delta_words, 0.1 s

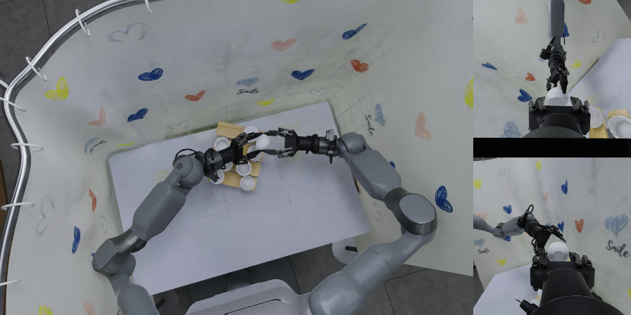R 91 1300 309, -100 8 5, 6 15 99, 61. L 83 1297 308, 85 34 41, 0 78 -63, 75. Camera 1587, 0 98 19, 100 0 0

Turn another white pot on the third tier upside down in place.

R right 7 tipaway 2 ccw 2 tipright 2 close 11 L left 15 up 2 near 7 tipaway 1 cw 1 tipleft 3 open 1
